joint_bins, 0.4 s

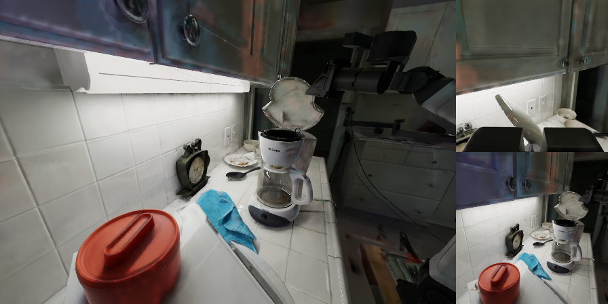R joints -23 84 116 -26 15 -1, 364 -204 448, 78 -62 8, -62 -79 -1, 0. Camera 354 443 451, 39 -85 -34, -91 -42 2

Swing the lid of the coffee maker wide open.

95 144 143 139 100 130 0
